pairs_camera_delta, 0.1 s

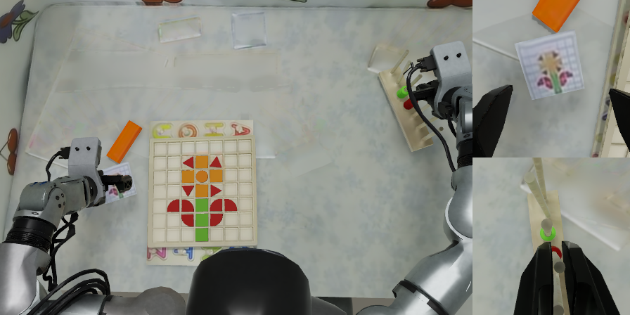R 340 -125 777, -8 -35 93, 98 -19 1, 7. L -250 49 842, 11 -7 99, 99 -5 -12, 80. Camera 876, -10 -18 -98

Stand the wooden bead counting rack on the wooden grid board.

R: position x=-4 y=-5 z=-25 rotation rx=+0.2 ry=-0.1 rz=-0.2 grip=-7 | L: grip=+1
